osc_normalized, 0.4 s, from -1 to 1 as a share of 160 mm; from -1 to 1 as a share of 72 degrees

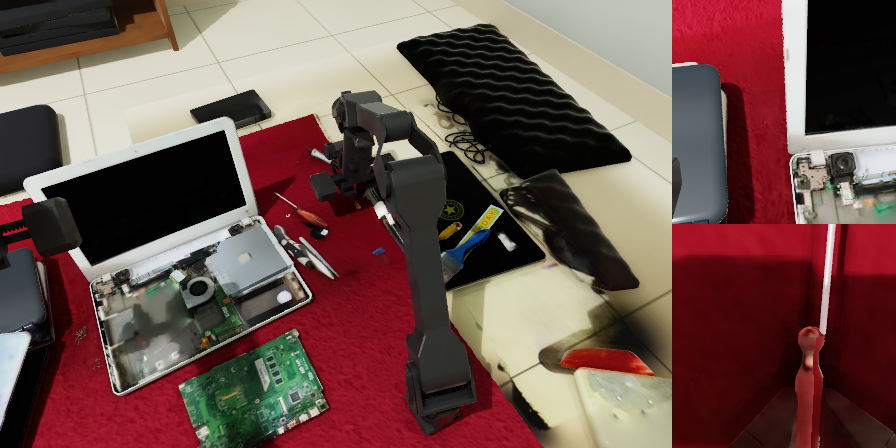R 441 -327 16, 4 0 -100, -6 -100 0, 6. L 354 219 284, 76 -2 -65, -4 -100 -1, 86. Camera -127 -5 707, 58 -28 -77, -44 -90 0

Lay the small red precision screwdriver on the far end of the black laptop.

[-0.006, 0.001, 0.145, 0.000, 0.000, 0.000, 0.98, 0.000, 0.000, 0.000, 0.000, 0.000, 0.000, -1.00]
